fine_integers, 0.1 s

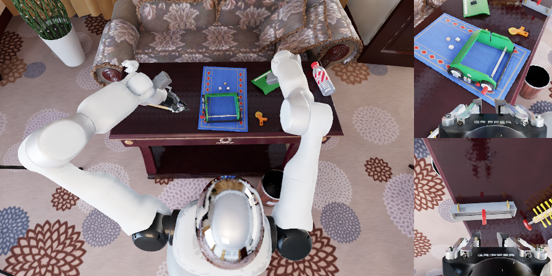R 588 -366 118, -6 -51 -86, 98 -19 4, 29. L 517 164 171, 31 -49 -82, -85 -53 0, 23. Camera -84 43 1054, 46 2 -89, 6 -100 1
58847,-36582,11795,21109,17156,-5390,2875,51705,16422,17133,24017,-13287,7618,2328

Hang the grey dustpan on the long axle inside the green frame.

58604,-36181,10623,20870,17338,-5616,2730,51698,16433,17105,24019,-13300,7615,2362
